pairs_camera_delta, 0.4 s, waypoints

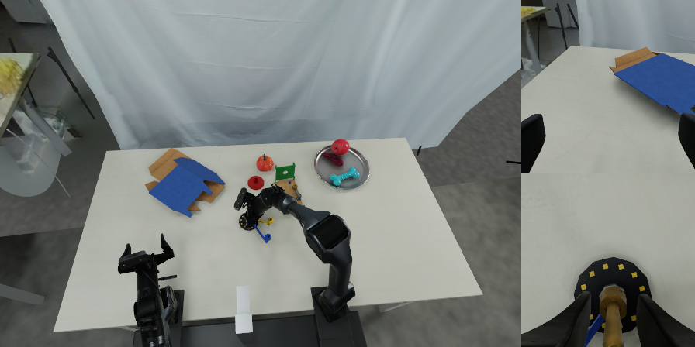R -44 159 1074, -38 40 83, 36 -76 53, 34. L -377 229 899, -33 -62 71, 94 -25 23, 100. Camera 1054, 3 -56 -83

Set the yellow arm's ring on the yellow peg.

R: position x=+0 y=+5 z=+7 rotation rx=+0.2 ry=+0.0 rz=-0.6 grip=+1 | L: position x=+0 y=+0 z=+0 rotation rx=+0.0 ry=+0.0 rz=+0.0
